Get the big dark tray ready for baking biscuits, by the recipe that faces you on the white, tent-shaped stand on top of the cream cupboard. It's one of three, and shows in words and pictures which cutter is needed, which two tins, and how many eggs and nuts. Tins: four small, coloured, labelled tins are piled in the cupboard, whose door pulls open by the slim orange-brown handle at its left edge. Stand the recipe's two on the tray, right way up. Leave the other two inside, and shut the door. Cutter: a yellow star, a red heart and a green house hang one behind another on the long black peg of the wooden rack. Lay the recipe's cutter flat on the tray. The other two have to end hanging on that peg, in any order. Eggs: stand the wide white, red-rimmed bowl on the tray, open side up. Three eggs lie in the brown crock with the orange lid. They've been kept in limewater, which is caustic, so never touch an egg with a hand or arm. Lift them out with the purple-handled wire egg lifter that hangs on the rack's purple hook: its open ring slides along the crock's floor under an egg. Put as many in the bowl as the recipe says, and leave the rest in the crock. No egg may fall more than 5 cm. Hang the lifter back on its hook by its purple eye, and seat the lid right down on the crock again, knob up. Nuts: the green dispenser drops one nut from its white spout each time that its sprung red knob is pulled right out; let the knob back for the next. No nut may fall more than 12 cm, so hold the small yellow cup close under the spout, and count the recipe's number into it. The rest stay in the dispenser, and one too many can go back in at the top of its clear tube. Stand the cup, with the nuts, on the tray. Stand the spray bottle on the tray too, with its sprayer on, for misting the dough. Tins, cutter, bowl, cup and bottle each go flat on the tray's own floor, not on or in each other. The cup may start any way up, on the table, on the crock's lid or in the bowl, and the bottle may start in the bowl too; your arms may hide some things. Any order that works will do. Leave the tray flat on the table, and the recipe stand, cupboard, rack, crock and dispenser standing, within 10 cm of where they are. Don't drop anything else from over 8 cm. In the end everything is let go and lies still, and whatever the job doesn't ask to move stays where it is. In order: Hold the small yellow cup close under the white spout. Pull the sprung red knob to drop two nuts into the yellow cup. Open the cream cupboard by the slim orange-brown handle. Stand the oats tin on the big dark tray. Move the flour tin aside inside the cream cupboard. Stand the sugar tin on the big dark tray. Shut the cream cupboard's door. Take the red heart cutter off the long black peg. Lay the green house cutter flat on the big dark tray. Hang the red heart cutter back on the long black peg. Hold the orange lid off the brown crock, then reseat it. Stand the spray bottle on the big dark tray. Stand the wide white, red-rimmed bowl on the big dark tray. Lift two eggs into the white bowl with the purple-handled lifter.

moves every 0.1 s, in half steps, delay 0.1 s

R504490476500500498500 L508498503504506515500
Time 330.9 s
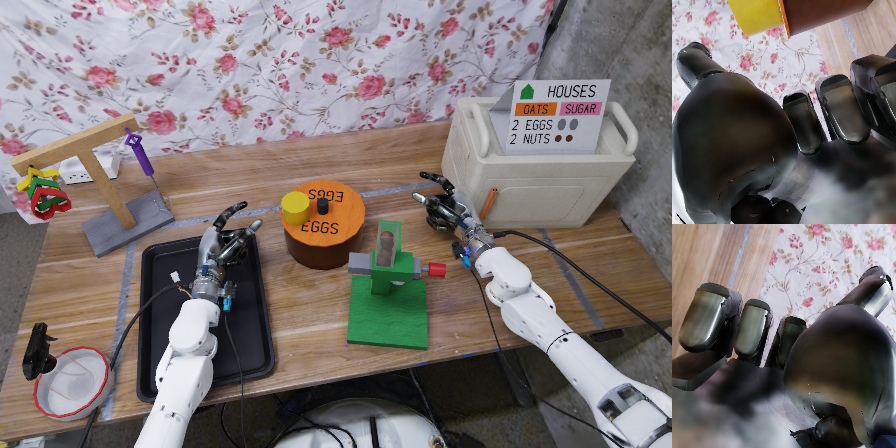C553 R551687414410478538472461412095e613662277 L458686392580478556458546578095e439663247

R506482452501498494500 L515494507505510531500
R509472422501496492500 L518486511509514544500
R512466405502496490500 L520480514512518551500
R515462391504494489489 L520478514511518553493
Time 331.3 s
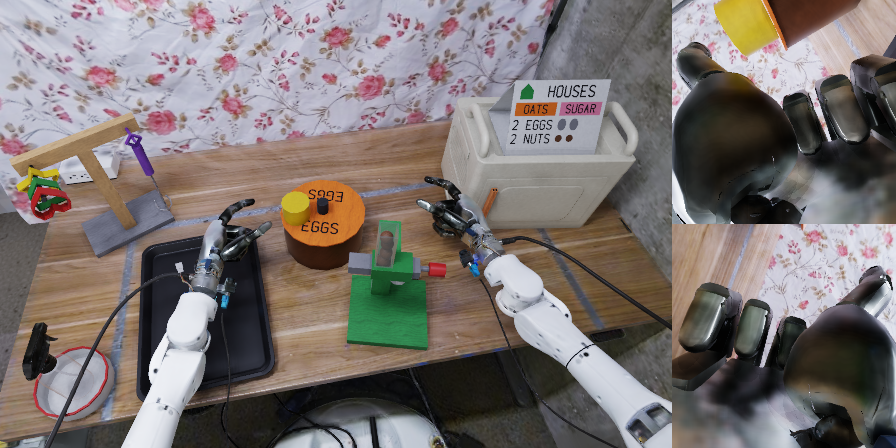C553 R552683403409482537471463411095e622660269 L462686392588496548456533584095e436661250

R516462385504492487489 L520478516511518555493
R520462386507488483486 L520478516511518553500
R520462386509486481490 L520478516512518549500
R523462386514486478482 L514480513510514538500
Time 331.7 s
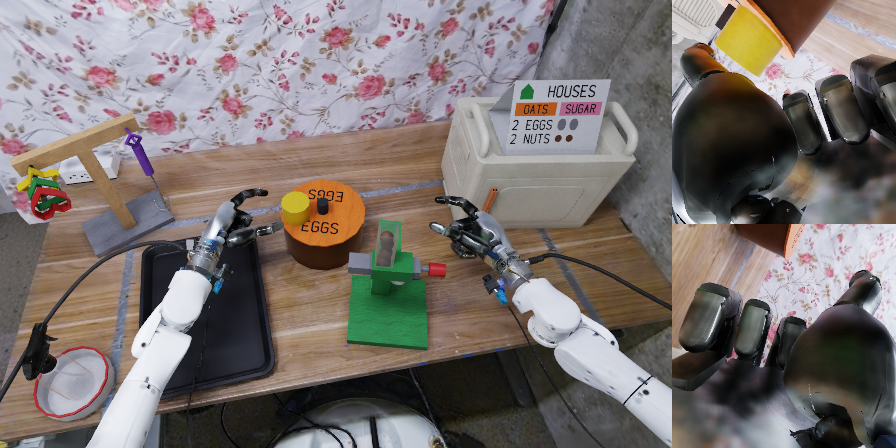C553 R556675382405490530474471408076e638651253 L468684394589528536460510591089e430655255

R521462386517482474486 L510482510507510528500
R517466391519480473485 L503490507504504515500
R512466396521480471490 L499492504
R502470407518484477500
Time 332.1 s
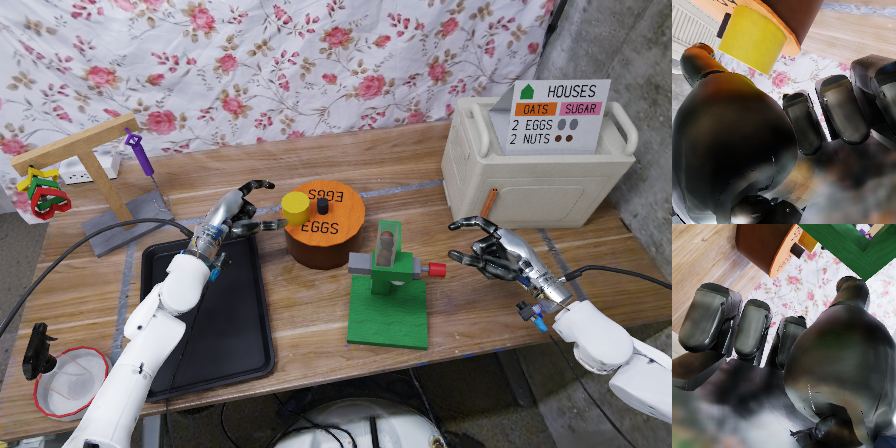C553 R560667360402505517482487402050e650635242 L470682395585541533464500593089e427652257

R494470418516486480500
R491476436511490486500
R494478452508494491500
R496488475503498494500
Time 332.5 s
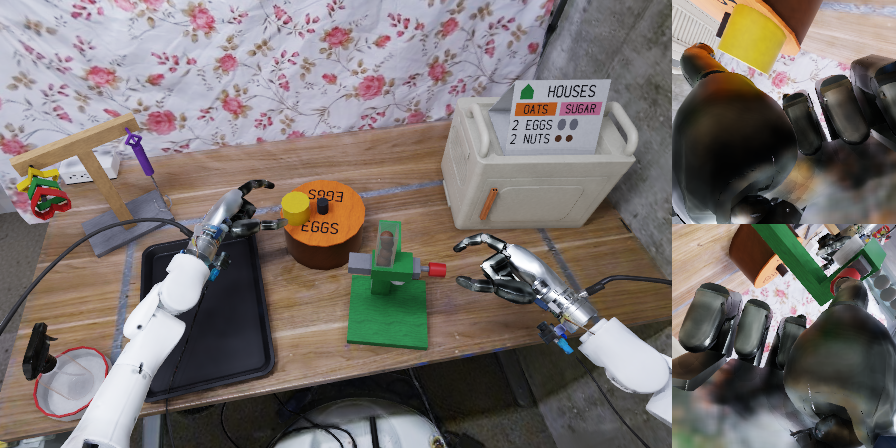C553 R558661345402516510490499401048e654625234 L469682396585541533464500593089e427651257

R499496492
hold
hold
hold
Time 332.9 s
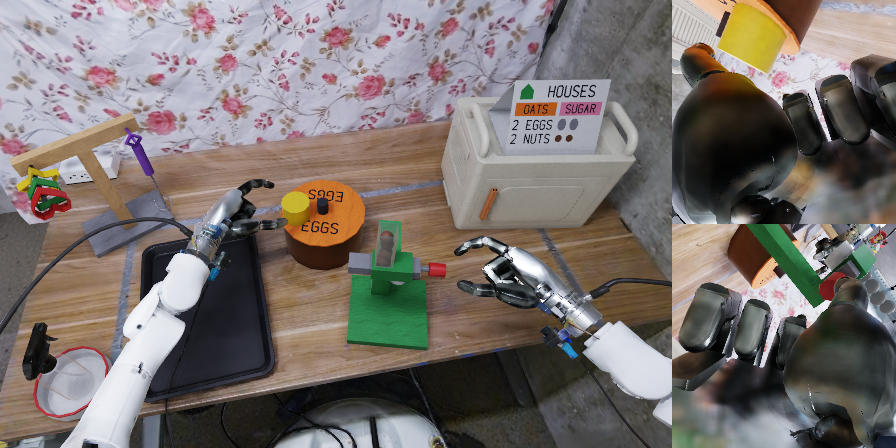C553 R558660343402518509490500400048e654624232 L469682396585541533464500593089e427652258

L523516508
L546532516
L556536516
L552528517
L531512511500500498460
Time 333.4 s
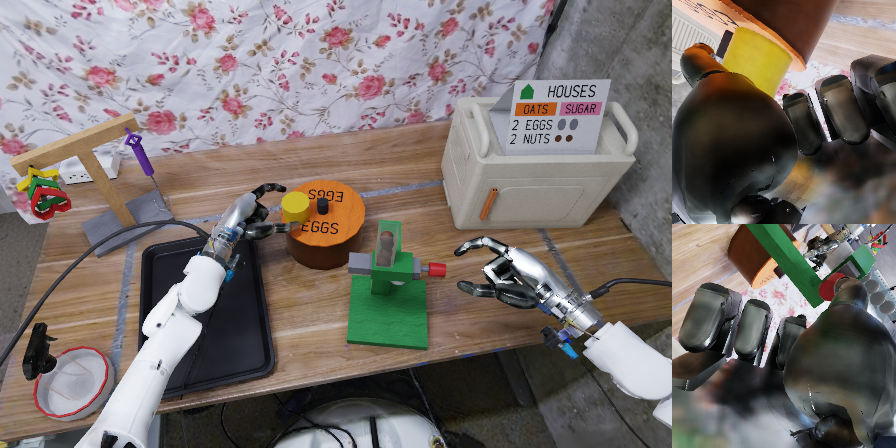C553 R558660343402518509490500400048e654624232 L477688398585542533464500593089e431653261

L513500504500500498460
L502498502500500498460
L500498500500500498460
L502498500500500498460
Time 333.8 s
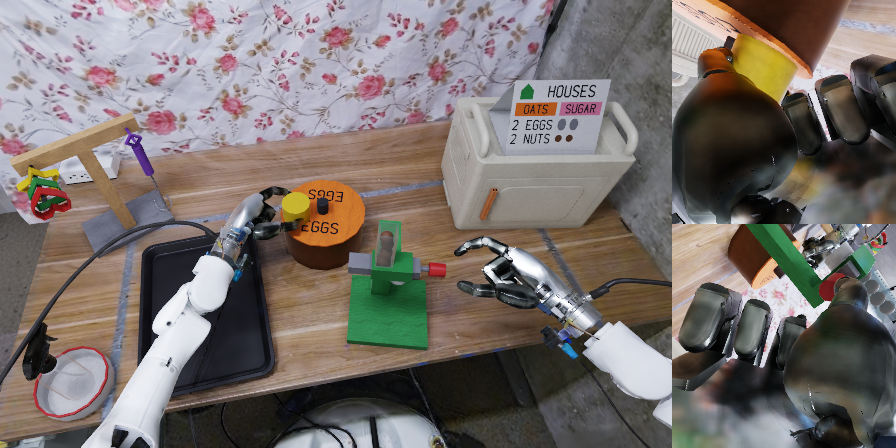C553 R558660343402518509490500400048e654624232 L479689399585541533464500593058e433654262

L502498500500500500460
hold
hold
hold
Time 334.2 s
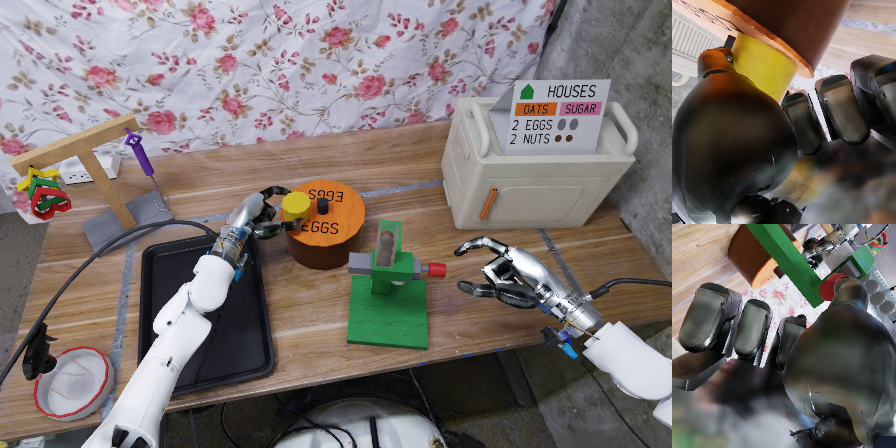C553 R558660343402518509490500400048e654624232 L479689399585541533464500593058e433654262

hold
L500472500
L500448500
L495436493499502506490
L492444486496502513490
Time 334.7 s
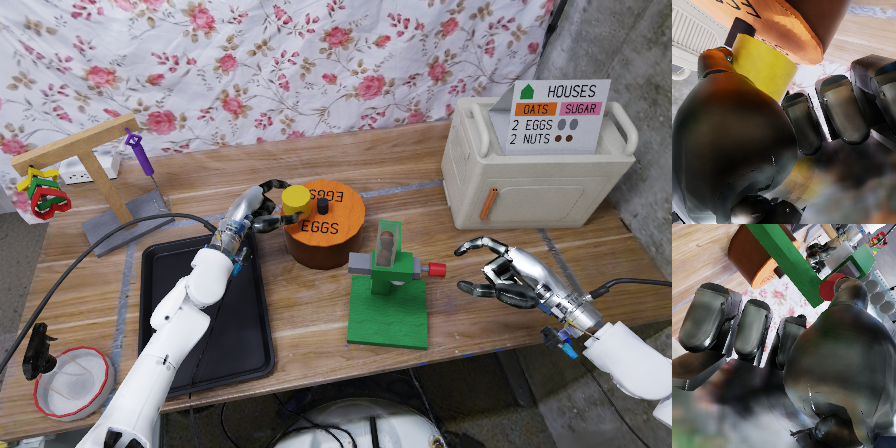C553 R558660343402518509490500400048e654624232 L480682399585542533464500593058e430653260

L482470473491502531490
L476492461486502546490
L472506453483502554490
L474510451483502554490
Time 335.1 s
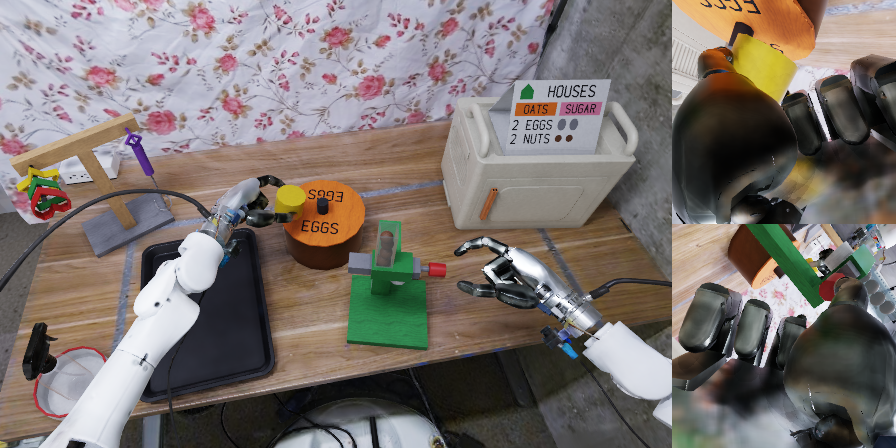C553 R558660343402518509490500400048e654624232 L476679394572564527465500594058e421647256

L474512449485502554490
L472514449485504554490
L469522442483504554490
L465524441485502554490
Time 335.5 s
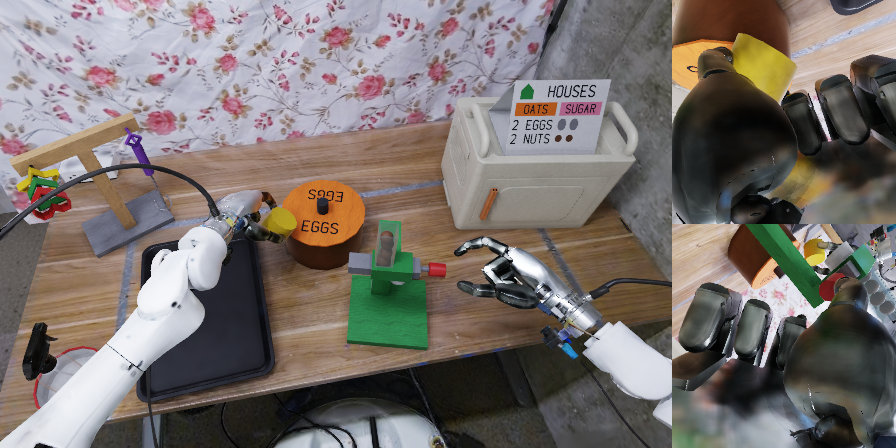C553 R558660343402518509490500400048e654624232 L469684383541590516466498594058e414638255

L462530435483504552490
L463536431481504552490
L455536429483502550490
L460536426484504548490
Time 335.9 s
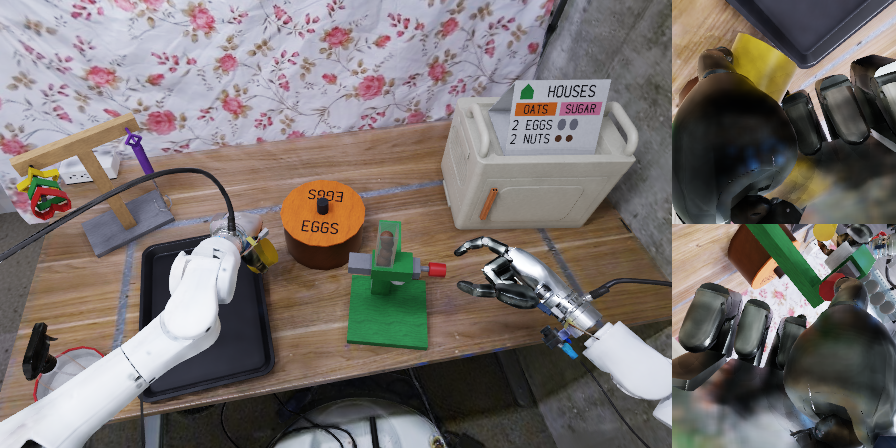C553 R558660343402518509490500400048e654624232 L460691369503600503469498595058e411633256

L454540423482504548490
L455544421482504546490
L462548435486502536490
L473556447487502526490
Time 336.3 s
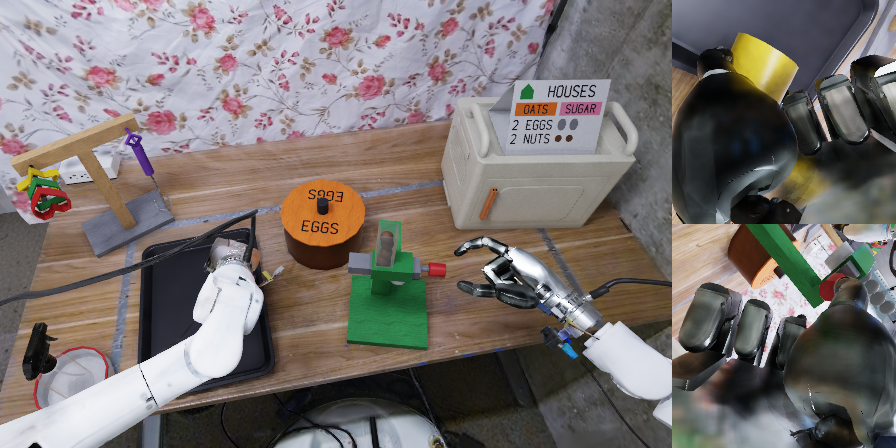C553 R558660343402518509490500400048e654624232 L450699354469595493471498596058e411632256

L487558471492502513490
L498560486495502503490
L503542494
L503530494
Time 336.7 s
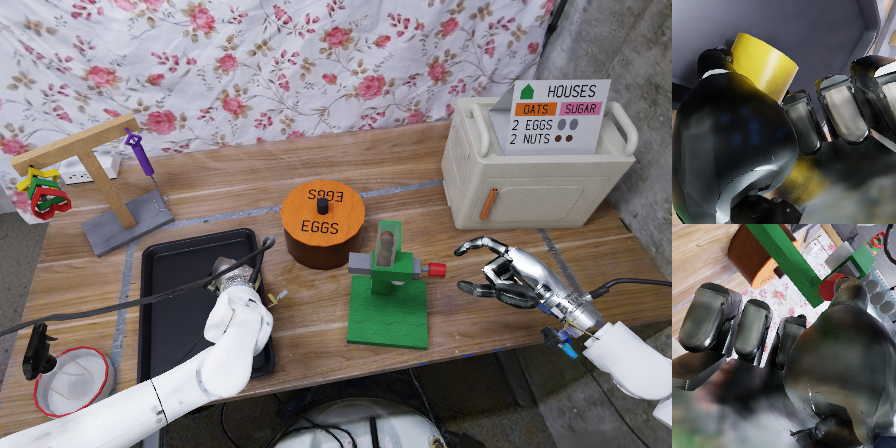C553 R558660343402518509490500400048e654624232 L448709349461591490473499596058e412635256

L502514498498500500528
L500506498498500500528
L500504498498500500522
L500504498500500500505
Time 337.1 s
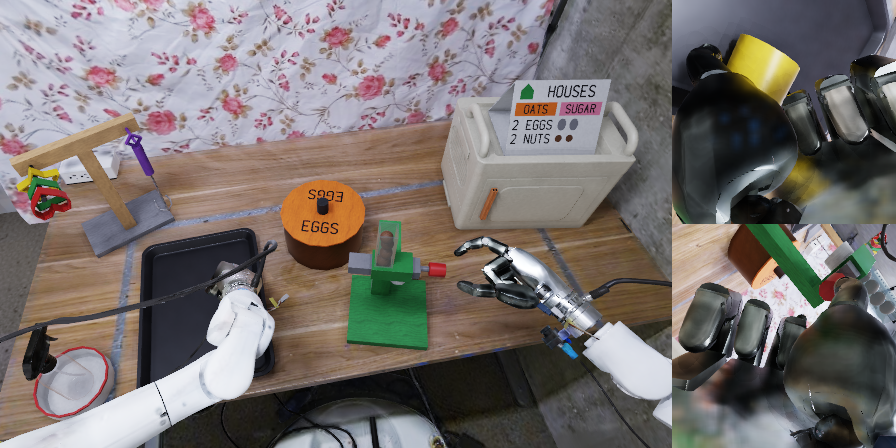C553 R558660343402518509490500400048e654624232 L448711349461591489473500596079e413636255

hold
hold
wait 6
L510474504
L517448505
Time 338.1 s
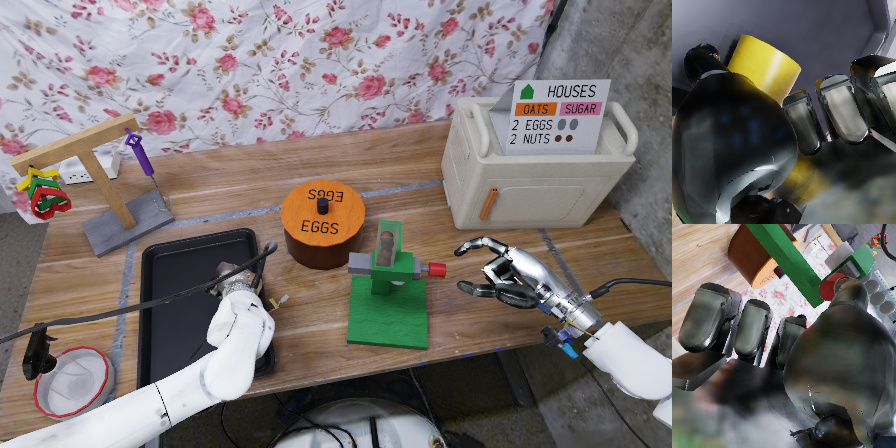C553 R558660343402518509490500400048e654624232 L448711348461591488472500596081e413636255

L520432514503500492500
L516432515506502487500
L495458507508500479500
L482482501511500473500
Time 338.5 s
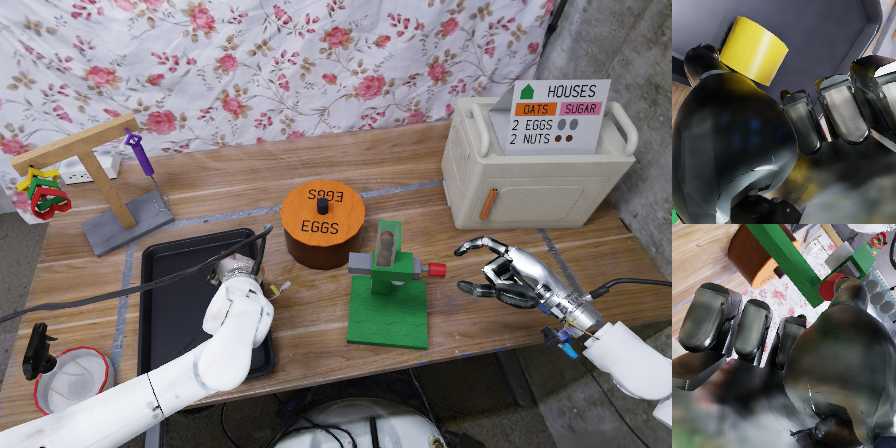C553 R558660343402518509490500400048e654624232 L452701350468594490473501596081e410632255

L467498492508498475500
L467506488506500475500
L469504491506500477500
L467502490506500479500
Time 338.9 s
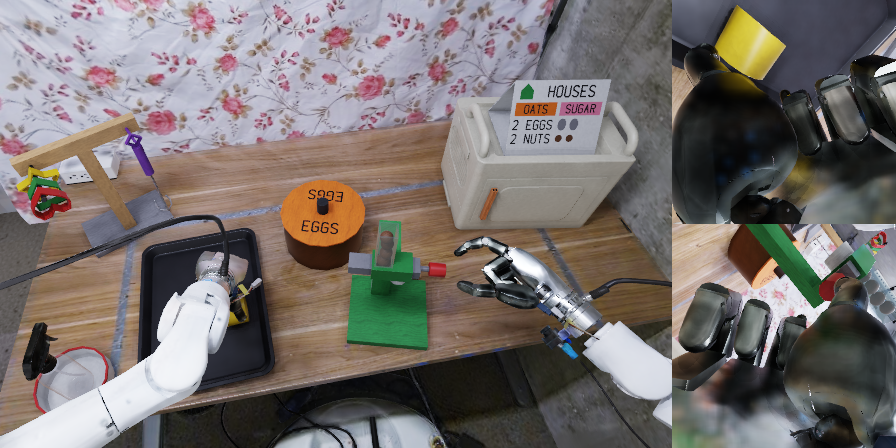C553 R558660343402518509490500400048e654624232 L450700350489599497473501596081e405624245

L473504491505500483500
L473504493504498487500
L479506492505500485500
L479504492505500483500
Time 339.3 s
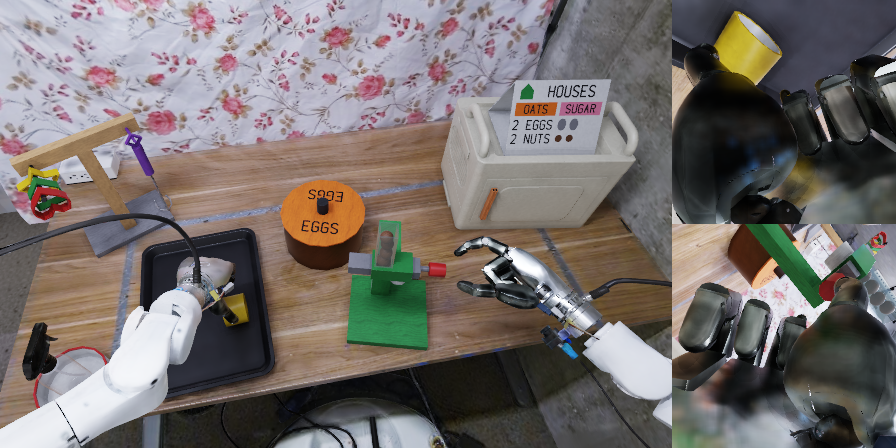C553 R558660343402518509490500400048e654624232 L447700349504600501473500596081e402617238

L469506491506500475505
L465506492510500465505
L463522481505500470500
L475540465499500471500
